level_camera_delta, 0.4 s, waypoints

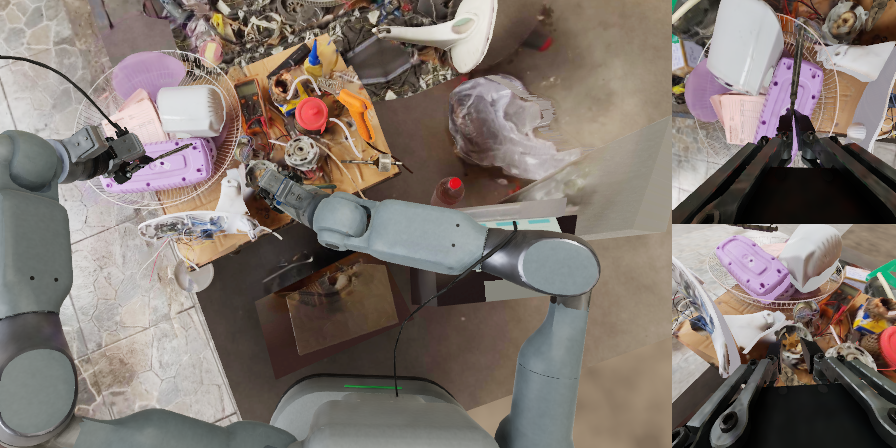R -164 958 265, -58 69 44, 51 -12 85, 27. L -406 904 297, 26 91 31, 46 17 -87, 5. Camera 1055, 0 99 17, 100 0 0

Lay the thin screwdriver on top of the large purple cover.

R500500500500500500473 L452509507502499500495
